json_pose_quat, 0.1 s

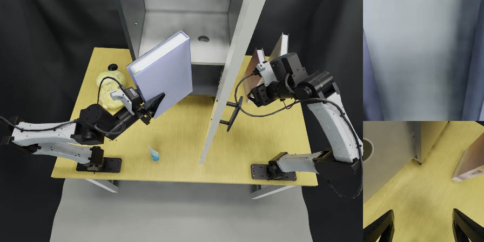R 217 -247 333, 46 28 -84, 54 -84 1, 66. L 124 103 450, 65 -73 20, -75 -66 2, 36. Camera -232 18 997, 43 1 -90, 4 -100 1
{"right": {"position": [0.217, -0.247, 0.333], "rotation": [0.073, -0.920, -0.273, -0.272], "gripper": 0.066}, "left": {"position": [0.124, 0.103, 0.450], "rotation": [0.324, 0.579, -0.253, 0.704], "gripper": 0.036}}

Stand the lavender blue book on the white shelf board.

{"right": {"position": [0.282, -0.276, 0.309], "rotation": [0.049, -0.946, -0.188, -0.258]}, "left": {"position": [0.187, 0.070, 0.478], "rotation": [0.267, 0.605, -0.238, 0.711], "gripper": 0.000}}
